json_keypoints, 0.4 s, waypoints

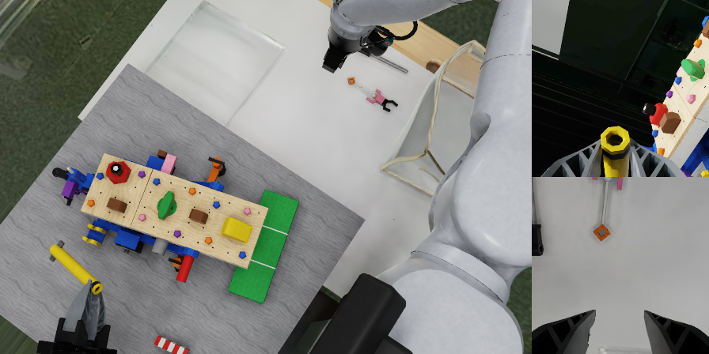R 295 -468 120, 6 5 -100, -11 99 5, 30. L 360 117 333, 46 -89 -4, -36 -14 -92, 16. Camera 124 22 1240, 13 -19 -97, -83 -56 0
{"right": {"points": [287.9, -474.1, 239.8, 297.9, -492.5, 119.1, 292.6, -443.0, 121.3]}, "left": {"points": [305.0, 223.2, 338.0, 353.8, 114.2, 316.1, 366.7, 119.3, 349.8]}}

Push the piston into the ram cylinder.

{"right": {"points": [260.7, -562.7, 181.5, 267.9, -586.7, 61.5, 262.1, -536.8, 61.7]}, "left": {"points": [305.0, 223.1, 338.0, 356.6, 115.2, 323.9, 363.7, 118.1, 342.4]}}
